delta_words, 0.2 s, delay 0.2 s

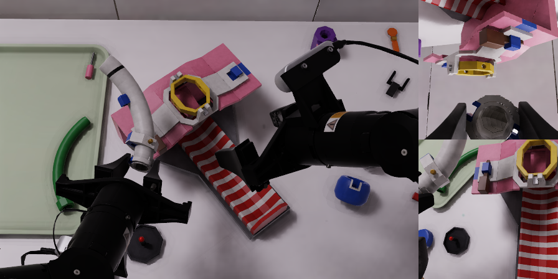R 49 614 293, -61 71 34, 69 27 67, 97. L -100 662 275, 18 55 82, -97 -2 22, 34. Camera 864, -1 90 43, 100 1 0

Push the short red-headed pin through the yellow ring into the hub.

R right 56 up 13 near 10 tipaway 23 ccw 3 tipright 5 open 2 L right 6 up 38 away 55 tipnear 5 ccw 27 tipright 33 close 10
